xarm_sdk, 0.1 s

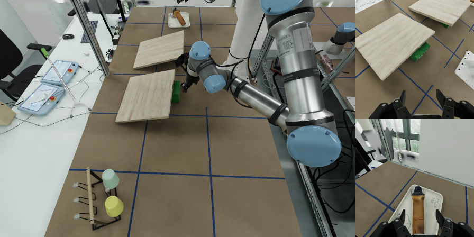R 398 -797 213, 34 -63 -70, -89 -46 -1, 75. L 334 416 292, 7 -32 -95, -73 -66 16, 74. Camera 374 1121 1000, 3 -57 -82, -100 -3 -1
right.set_servo_cartesian([397.7, -797.3, 213.1, -179.2, -45.8, -63.0])
right.set_gripper_position(722)
left.set_servo_cartesian([334.3, 416.1, 292.4, 170.1, -16.4, -45.2])
left.set_gripper_position(716)

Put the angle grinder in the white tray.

finish()
